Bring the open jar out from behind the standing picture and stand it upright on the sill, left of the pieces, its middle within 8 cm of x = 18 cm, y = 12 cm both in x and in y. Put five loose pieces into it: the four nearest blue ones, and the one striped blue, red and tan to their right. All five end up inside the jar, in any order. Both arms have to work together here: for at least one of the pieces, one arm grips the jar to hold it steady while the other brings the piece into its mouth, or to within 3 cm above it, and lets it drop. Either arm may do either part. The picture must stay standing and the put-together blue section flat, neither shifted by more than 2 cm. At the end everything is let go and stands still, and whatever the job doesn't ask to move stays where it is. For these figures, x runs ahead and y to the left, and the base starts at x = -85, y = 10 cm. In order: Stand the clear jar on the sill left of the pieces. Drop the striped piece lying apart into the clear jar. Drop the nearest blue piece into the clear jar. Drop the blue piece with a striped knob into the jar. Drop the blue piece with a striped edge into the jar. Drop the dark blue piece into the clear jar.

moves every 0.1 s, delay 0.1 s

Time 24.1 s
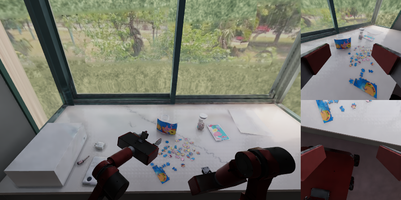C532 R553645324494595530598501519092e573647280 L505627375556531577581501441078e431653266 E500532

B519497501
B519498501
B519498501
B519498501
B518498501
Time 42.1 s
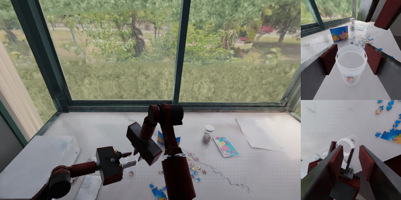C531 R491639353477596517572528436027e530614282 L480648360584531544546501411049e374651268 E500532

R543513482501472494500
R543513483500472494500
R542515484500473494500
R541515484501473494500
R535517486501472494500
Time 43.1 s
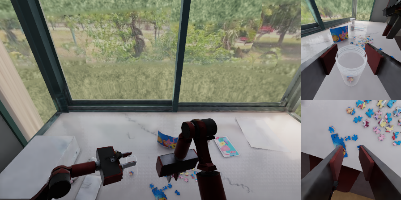C531 R526658338492600501591507540027e559636286 L480648360584531544546501411049e374651268 E500532

R515524495500472494500
R513524496501472494500
R509526497501484496500
R506528498500495498500
R503522499
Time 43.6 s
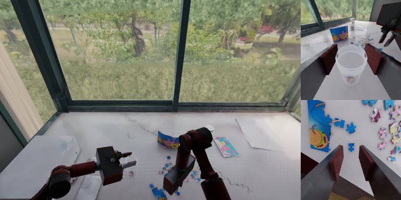C531 R532672336500600500571500571027e568642285 L480648360584531544546501411049e374651268 E500532

R501515499
R500507500
hold
hold
hold
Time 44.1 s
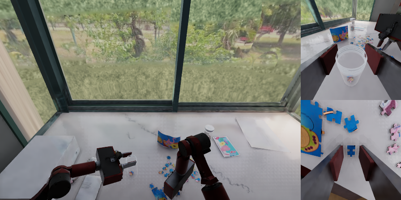C531 R532676336501600500570500571027e570644282 L480648360584531544546501411049e374651268 E500532

R500501499
R501502499
R501502499500500501500
R500502500
R500502500
R501502500
R501502500
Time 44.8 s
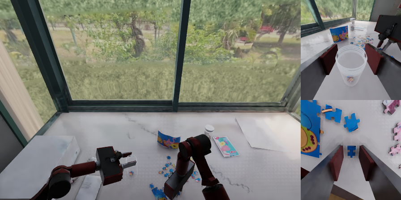C531 R532677336500600500570500571027e571645282 L480648360584531544546501411049e374651268 E500532

R500502500
hold
R500501500
hold
R500501500
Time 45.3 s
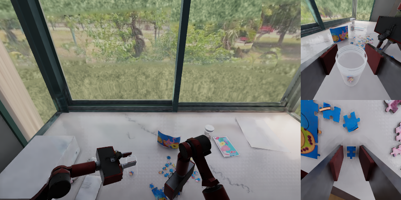C531 R532678336500600500570500571027e571645281 L480648360584531544546501411049e374651268 E500532

R500501500
R500501500
R500501500
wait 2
R500499500
R500498499
hold
R500500500500500500482
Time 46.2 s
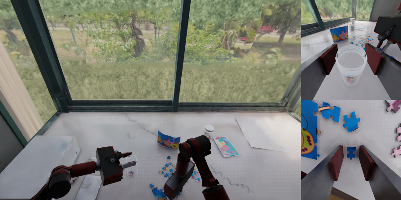C531 R532679336500600500570500571027e571645281 L480648360584531544546501411049e374651268 E500532

R500501500500500500482
R501500500
hold
hold
R500500500500500500506
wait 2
R500489501
R499479501
R493473503500511502500
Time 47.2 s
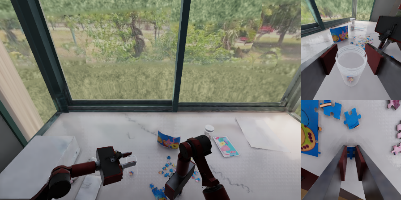C531 R533676335501600499570500571013e569644282 L480648360584531544546501411049e374651268 E500532

R488471505500523505500
R484471506499527506500
R483472507499528506500
R482472507500528506500
R481473507500528506500
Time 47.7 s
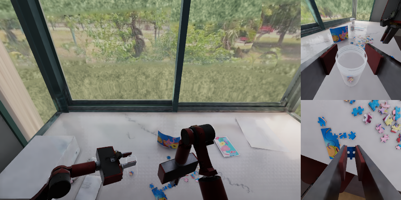C531 R525660339490599501596509527013e558637284 L480648360584531544546501411049e374651268 E500532

R479475508499529506500
R477476509499529506500
R471477512500528506500
R465477514500528506500
R462480515499528506500
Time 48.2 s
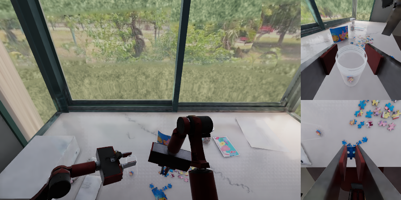C531 R511648345482598509594520471013e543627283 L480648360584531544546501411049e374651268 E500532

R459483516500528507500
R458484517500528506500
R457484517499528506500
R459487517500527506500
R460491515500526506500
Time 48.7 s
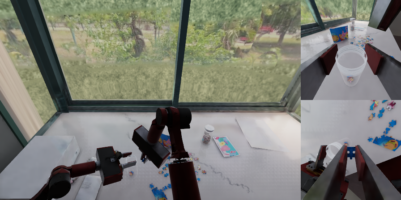C531 R490640355478596520561529426013e530615281 L480648360584531544546501411049e374651268 E500532

R469502512500514503500
R477510509
R485511506
R491508504
R496504501
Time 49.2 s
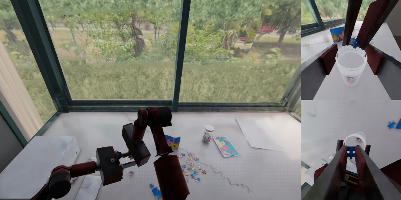C531 R478643359478595522551531419014e525609281 L480648360584531544546501411049e374652268 E500532

hold
hold
hold
hold
R500500500500500500514
R500500500500500500508
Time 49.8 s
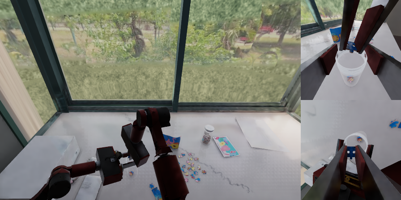C531 R478644359478595522551531419018e525609281 L480648360584531544546501411049e374652268 E500532

hold
hold
hold
hold
hold
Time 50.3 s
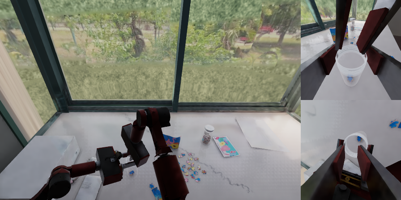C531 R478644359478595522551531419022e526610281 L480648360584531544546501411049e374651268 E500532

R505491498
R510482496
R528492488498500498500
R544504480495501495500
R550516476493502494500
R552521476493501494500
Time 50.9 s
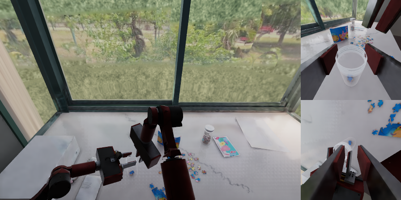C531 R494642352483597517551523417022e528615279 L480648360584531544546501411049e374651268 E500532

R549531478493501493500
R545537480493502493500
R536546483492502492500
R528554487491502491500
R517546492494501495500
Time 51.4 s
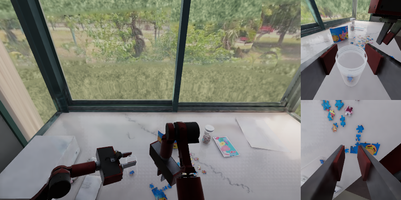C531 R516664342498600502551503414022e535626274 L480648360584531544546501411049e374651268 E500532

R507534497
R502523499
R500515499
R500507500
hold
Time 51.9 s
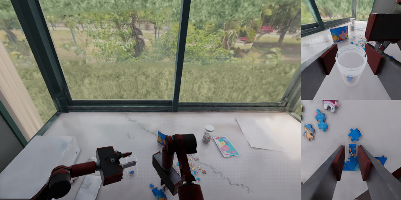C531 R518676341499600501551501414022e538631271 L480648360584531544546501411049e374651268 E500532

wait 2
R501500500
R501501499
R501502499499501499500
R501503500
hold
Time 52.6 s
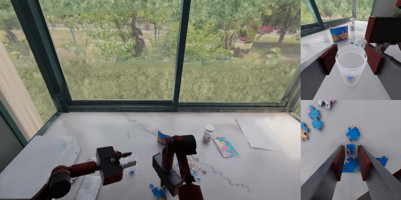C531 R518677340500600500550500414022e538631271 L480648360584531544546501411049e374651268 E500532

R501501500
R501502499
R500502500
hold
R500501500
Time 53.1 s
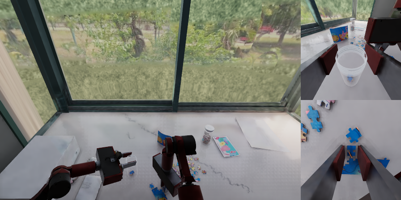C531 R518678341500600500550500414022e539631271 L480648360584531544546501411049e374651268 E500532

hold
R501501500
hold
R500501500
hold
R500501500
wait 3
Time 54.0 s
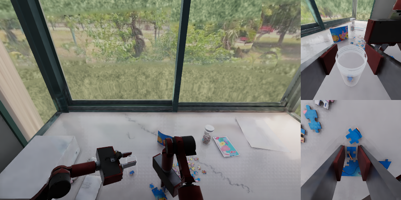C531 R518679341500600500550500414022e539631271 L480648360584531544546501411049e374651268 E500532

R500499500
R500498499
hold
R500500500500500500488
R500501500500500500488
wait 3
R500500500500500500506
hold
hold
R500489500
R499479500
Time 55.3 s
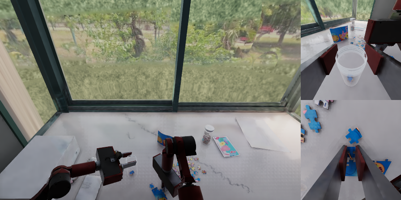C531 R519678340500600499550499413013e538630271 L480648360584531544546501411049e374651268 E500532

R490461505503500503500
R481447510506500506500
R472444513508500508500
R466447516508500508500
R458455519508500508500
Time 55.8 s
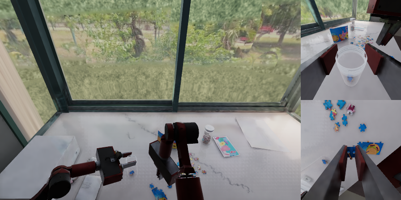C531 R508653346491599510549514414013e532622275 L480648360584531544546501411049e374651268 E500532

R452462523508500508500
R448471524507500507500
R446477524507500507500
R461494517504499504500
R476508511
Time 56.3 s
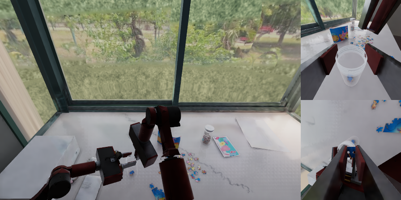C531 R482640357478595522546530417013e526611280 L480648360584531544546501411049e374651268 E500532

R486510507
R491508504
R496504502
hold
hold
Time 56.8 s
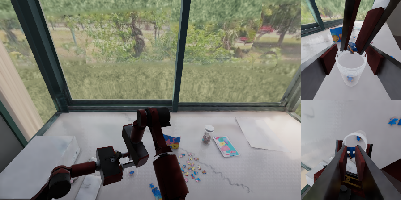C531 R478644359479595521547529417014e525609281 L480648360584531544546501411049e374651268 E500532

hold
R499499500501500500514
R500499500501501500508
hold
hold
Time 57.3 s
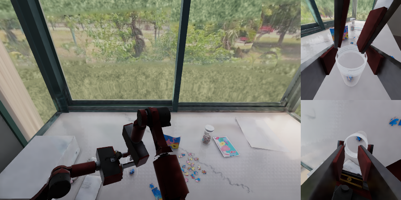C531 R478644359478595522546530416022e525609281 L480648360584531544546501411049e374651268 E500532

hold
hold
hold
R505491499
R510482496
R531492489498493497500
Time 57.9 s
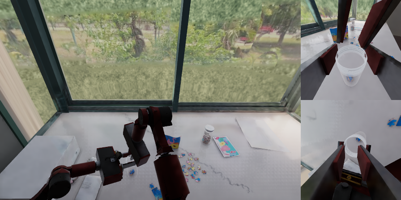C531 R480642359478595522545530416022e526610281 L480648360584531544546501411049e374652268 E500532

R550505483497487494500
R557514481496486493509
R558520480496485493509
R556529482495483492506
R553536483495481490500
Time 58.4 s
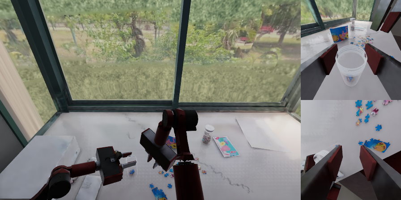C531 R509648349486599510572517433034e535621281 L480648360584530544546501411049e374651268 E500532

R543546486495480489500
R535555488494478489500
R521546493496487494500
R509536498499496498500
R503525499
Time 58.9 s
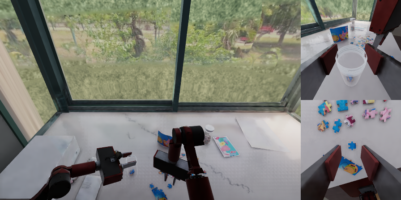C531 R524672344499600501590502456034e547633279 L480648360584530544546501411049e374651268 E500532

R501516499
R501508500
R500502500
hold
hold
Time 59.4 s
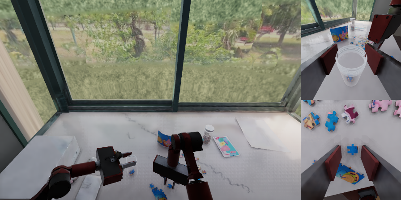C531 R524676344499600501590501457034e548635277 L480648360584530544546501411049e374651268 E500532

R501501499
R501502499499500499500
R501502499
R501502500
hold
R500501499
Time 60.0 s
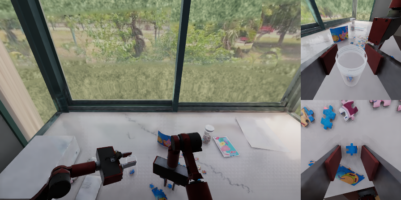C531 R524677343499600500590500457034e548636276 L480648360584530544546501411049e374651268 E500532

R500502499
R501503500
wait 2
R500501500
hold
R500501500
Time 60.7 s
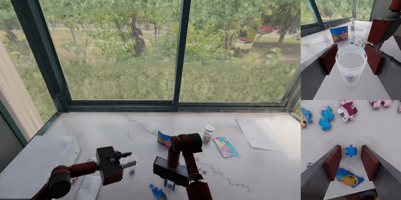C531 R524678343500600500590500457034e548636276 L480648360584530544546501411049e374651268 E500532

hold
R500501500
R500502500
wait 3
R500499500
R500498500
hold
R500500500500500500480
R500501500500500500480
R500501500500500500494
hold
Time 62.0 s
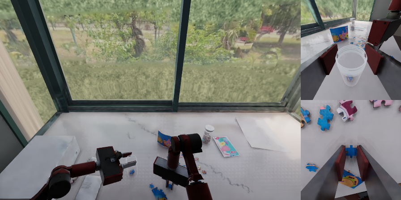C531 R524679343500600500590500457019e548636276 L480648360584530544546501411049e374651268 E500532

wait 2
R500500500500500500506
hold
R499489500
R499478500
R488460504502508504500
R476445509505516508500
R466443512506518510500
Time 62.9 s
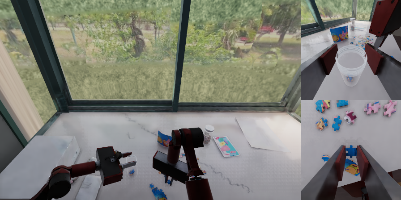C531 R520664345495600504584507446019e543630279 L480648360584531544546501411049e374651268 E500532

R460447514506518510500
R452456517506517509500
R444464519505516509500
R440472519505515509500
R438477521505515508500
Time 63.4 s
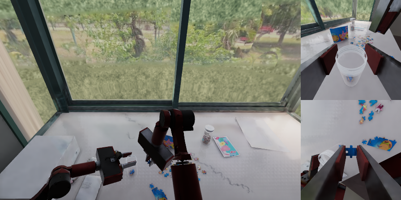C531 R493642354481596518558526423019e530616281 L480648360584531544546501411049e374651268 E500532

R456494515503508504500
R473509508
R485511505
R490509503
R495505501
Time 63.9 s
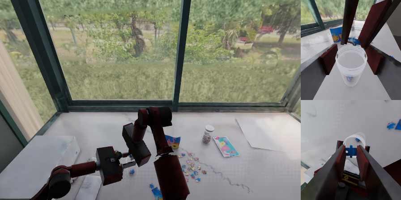C531 R479643359479595522551530420019e526609281 L480648360584530544546501411049e374652268 E500532

hold
hold
hold
R500499501500500501514
R500499500500500500508
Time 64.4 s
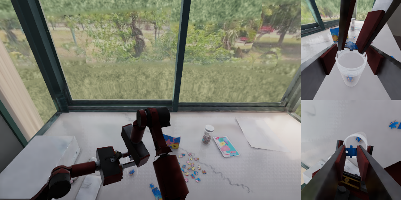C531 R478644359478595522551531420029e526609281 L480648360584530544546501411049e374652268 E500532

hold
hold
hold
hold
hold
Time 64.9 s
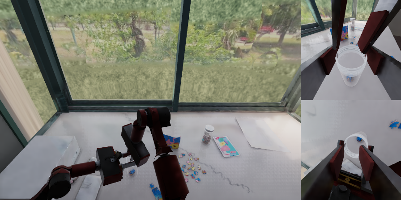C531 R478644359478595522551531420027e526609281 L480648360584530544546501411049e374652268 E500532

R506491497
R511482494
R516490490500489498500
R519501487499477495500
R522510487499473493506
R522515487499471493506
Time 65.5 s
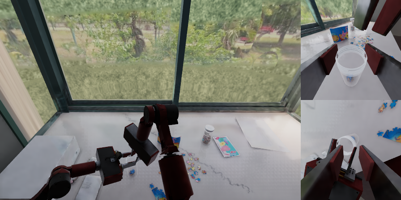C531 R486641354479597516574526438031e528612283 L480648360584530544546501411049e374652268 E500532

R521517488499471493506
R520518489500471493500
R518521490499471493500
R517524491499471492500
R514527492499471492500
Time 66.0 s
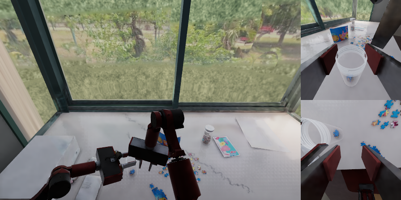C531 R496652348487599505599513490037e536619286 L480648360584530544546501411049e374651268 E500532

R512529493499471493500
R511531495499471493500
R509532496499471493500
R506531497500482495500
R503530498500493498500
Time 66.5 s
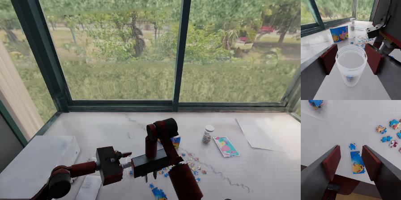C531 R501668345499600500592501539037e543625287 L480648360584530544546501411049e374652268 E500532

R501523499
R501516500
R500508500
hold
hold
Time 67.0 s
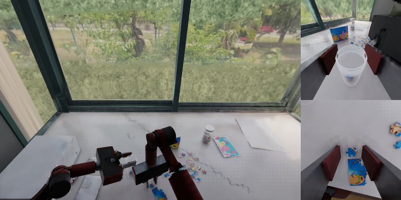C531 R502676345500600499591501541037e545628285 L480648360584530544546501411049e374652268 E500532

hold
R501500500
R501502500
R501502500501499500500
R501502500
hold
R501502500500499499500
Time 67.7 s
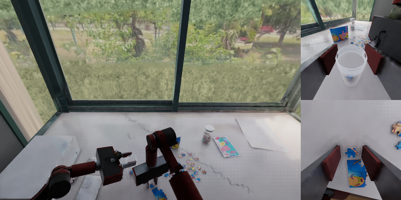C531 R502677345500600500591500542037e545629284 L480648360584530544546501411049e374652268 E500532

R501503500
R500502500
hold
R500501500
hold
R501501500
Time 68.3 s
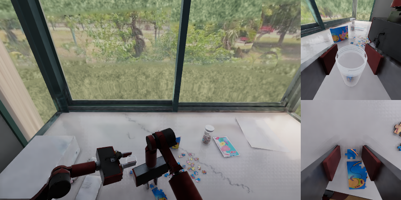C531 R502678345500600500590500543037e545629284 L480648360584530544546501411049e374652268 E500532

hold
R500501500
R500501500
R500501500
hold
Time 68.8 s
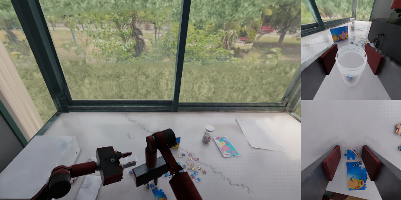C531 R502679345500600500590500543037e545629284 L480648360584530544546501411049e374652268 E500532

hold
R500499500
R501498500
hold
R500500500500500500481
R500501500500500500481
R500500500500500500494
